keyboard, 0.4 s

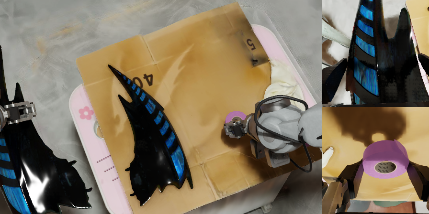R 189 1188 532, -19 87 46, -93 -1 -37, 57. L -321 986 458, -7 88 46, 98 -3 21, 91. Camera 1271, 0 90 43, 100 0 0

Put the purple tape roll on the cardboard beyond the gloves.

R> d9 r3 w53 e3 x41 L> d17 w7 x11
